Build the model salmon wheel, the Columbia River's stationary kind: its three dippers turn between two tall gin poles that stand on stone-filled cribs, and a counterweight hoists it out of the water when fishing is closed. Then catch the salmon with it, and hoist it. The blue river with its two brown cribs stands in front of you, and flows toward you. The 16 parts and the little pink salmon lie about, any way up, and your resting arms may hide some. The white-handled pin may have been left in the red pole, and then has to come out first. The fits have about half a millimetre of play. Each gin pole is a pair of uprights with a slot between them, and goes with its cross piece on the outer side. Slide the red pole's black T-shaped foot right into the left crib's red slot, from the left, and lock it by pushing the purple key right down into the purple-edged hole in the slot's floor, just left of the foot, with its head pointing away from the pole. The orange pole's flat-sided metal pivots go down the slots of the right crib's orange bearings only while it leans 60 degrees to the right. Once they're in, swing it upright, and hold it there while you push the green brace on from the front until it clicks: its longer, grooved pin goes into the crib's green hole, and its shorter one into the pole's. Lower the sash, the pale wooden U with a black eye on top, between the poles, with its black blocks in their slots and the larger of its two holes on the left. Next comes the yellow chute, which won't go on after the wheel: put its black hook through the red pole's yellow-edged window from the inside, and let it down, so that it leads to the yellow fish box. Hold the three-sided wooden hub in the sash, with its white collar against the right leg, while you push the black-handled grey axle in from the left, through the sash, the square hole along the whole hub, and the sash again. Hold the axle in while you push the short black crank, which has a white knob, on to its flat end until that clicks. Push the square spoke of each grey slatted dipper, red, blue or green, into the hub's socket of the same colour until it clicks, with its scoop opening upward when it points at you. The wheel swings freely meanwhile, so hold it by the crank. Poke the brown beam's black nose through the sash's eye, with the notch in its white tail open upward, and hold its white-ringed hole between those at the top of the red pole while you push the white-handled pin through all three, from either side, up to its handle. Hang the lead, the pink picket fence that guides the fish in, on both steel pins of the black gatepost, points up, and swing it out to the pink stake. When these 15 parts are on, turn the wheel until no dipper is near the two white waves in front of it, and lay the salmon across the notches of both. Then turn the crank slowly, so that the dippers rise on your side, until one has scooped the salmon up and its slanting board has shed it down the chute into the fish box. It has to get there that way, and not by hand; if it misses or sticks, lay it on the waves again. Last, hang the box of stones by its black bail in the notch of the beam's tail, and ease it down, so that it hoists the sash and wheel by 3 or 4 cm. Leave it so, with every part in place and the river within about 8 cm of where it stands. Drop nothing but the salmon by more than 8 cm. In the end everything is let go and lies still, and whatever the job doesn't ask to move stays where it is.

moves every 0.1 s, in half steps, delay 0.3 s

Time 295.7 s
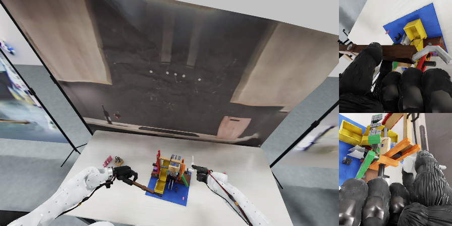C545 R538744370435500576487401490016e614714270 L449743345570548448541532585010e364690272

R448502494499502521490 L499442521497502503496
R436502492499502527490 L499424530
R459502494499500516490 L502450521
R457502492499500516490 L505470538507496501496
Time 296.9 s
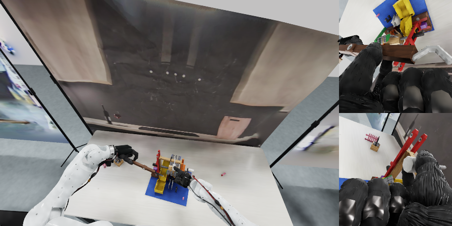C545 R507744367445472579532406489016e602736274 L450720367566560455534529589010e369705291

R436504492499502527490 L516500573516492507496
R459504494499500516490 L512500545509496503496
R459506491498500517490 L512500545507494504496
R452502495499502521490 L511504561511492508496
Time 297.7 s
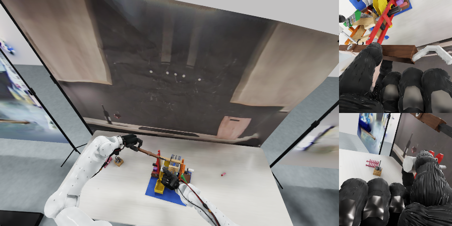C545 R489744366456459580556418488016e589749275 L454720390564572472524516596010e377712306

R469502495499500513490 L513524518
R476502496499500510490 L512522514501498501496
R480502498500500508490 L507518513
R482500496500500508490 L506516511501498501496
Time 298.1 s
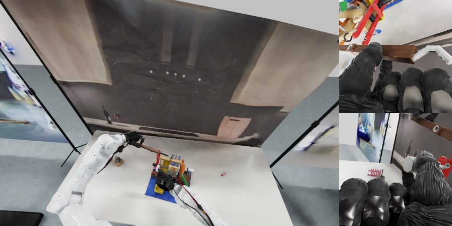C545 R482744365461455580564424488016e584754275 L456722396563575478521511597010e380713310

R483502498499500507490 L506516511
R483502498 L507516510501498501496
R484502499500502506490 L507516510
R489500497 L504514507
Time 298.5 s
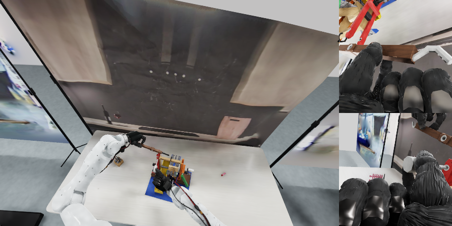C545 R479744365464453580568428488016e580756275 L457725398562576479520510597010e382714311

R494502497 L502510504
L500506503
L501504501
L501504501
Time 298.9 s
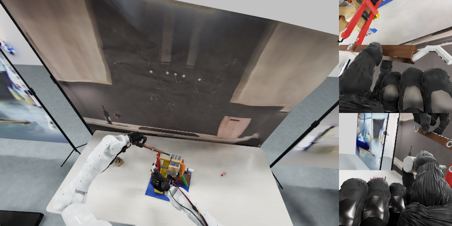C545 R476744365466452581570430487016e578757275 L458727400562576480520509598010e382715311

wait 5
R499502504 L497516500
R499502507500502500490 L497528500
R499500504 L496526499
R499500504501502499490 L497522500500502500496
R499500504501504499490 L497520500
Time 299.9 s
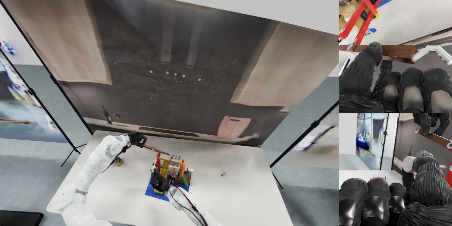C545 R476744365466452581570430487015e578757274 L459729400562576481519509598010e383715311

R499500504 L496522499
L496516499497502500496
R499502504501502499490 L503512497
R499502504 L508510497
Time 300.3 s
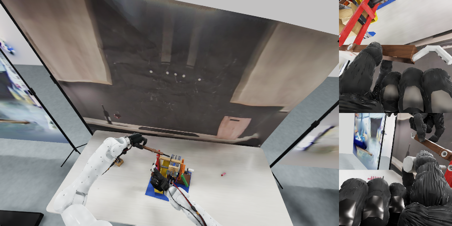C545 R476744366468451581569429485015e577758275 L458733400562576480520509598010e382717310

R497502506501502499490 L513510495
R499500504 L510506496
L507502496
L504500498
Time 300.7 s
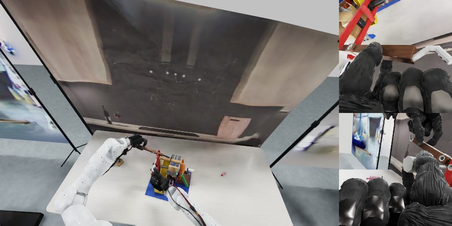C545 R476745366469451581569429484015e576758275 L459736400562575479520510597010e382717310

hold
hold
hold
hold
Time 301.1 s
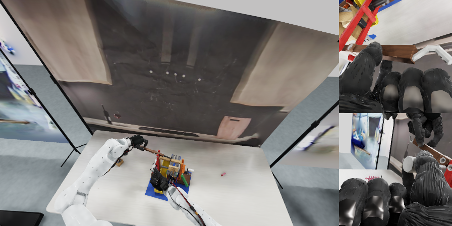C545 R476745367469451581568429483015e576758275 L460736400562575479521510597010e383718310

L506500497
L513502495
L513502495
L513504495
L513504495
L510504496
L513502495
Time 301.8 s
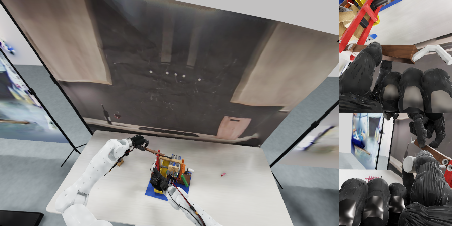C545 R476745367469451581568429483015e576758275 L461737399562576479521510597010e383718311

L513502495
L513502495
L511504497
L513504495
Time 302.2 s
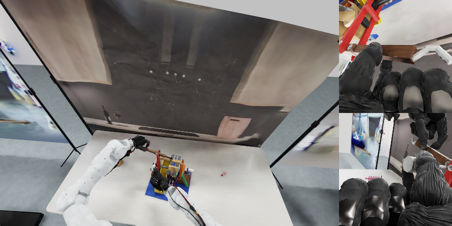C545 R476745367469451581568429483015e576758275 L463737399562576479521510597010e384719311

L513504495
L506502497
L501500499
hold
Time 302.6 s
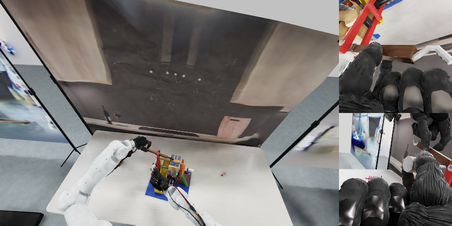C545 R476745367469451581568429483015e576758275 L466738398562576479521510597010e384719311

hold
R503500506
R503500511
R503498511
R503498511
R505498513
